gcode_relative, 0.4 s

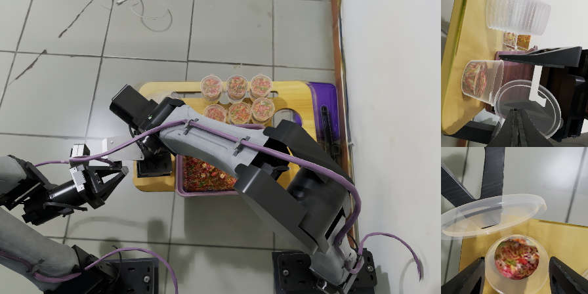R 247 149 42, -6 37 -93, 99 12 -2, 51. L 222 198 60, 44 -89 -12, 19 -4 98, 0. Camera 60 1 727, 30 -3 -95, -4 -100 2

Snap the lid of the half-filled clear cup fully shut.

T1 G91 G1 X0.0 Y0.0 Z0.0 A0.0 B0.0 C0.0 S48.5
T2 G91 G1 X2.5 Y-4.3 Z-0.2 A-0.8 B0.2 C-0.4 S0.0
